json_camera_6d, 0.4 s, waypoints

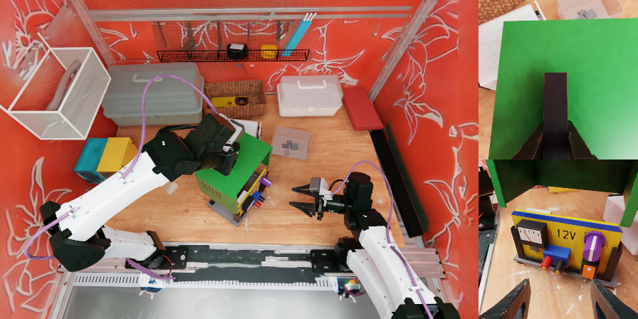R 172 116 744, -94 -12 33, 28 -83 49, 45. L -28 -15 676, 37 -6 93, 83 48 -30, 14. Camera 845, -2 -51 -86
{"right": {"position": [0.172, 0.116, 0.744], "rotation": [-0.219, -0.548, -0.807, 0.277, -0.828, 0.487], "gripper": 0.045}, "left": {"position": [-0.028, -0.015, 0.676], "rotation": [0.423, -0.878, -0.225, 0.829, 0.475, -0.296], "gripper": 0.014}}

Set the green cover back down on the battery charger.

{"right": {"position": [0.173, 0.118, 0.747], "rotation": [-0.221, -0.553, -0.803, 0.282, -0.825, 0.491], "gripper": 0.046}, "left": {"position": [-0.018, -0.007, 0.688], "rotation": [0.417, -0.873, -0.252, 0.828, 0.479, -0.290], "gripper": 0.000}}
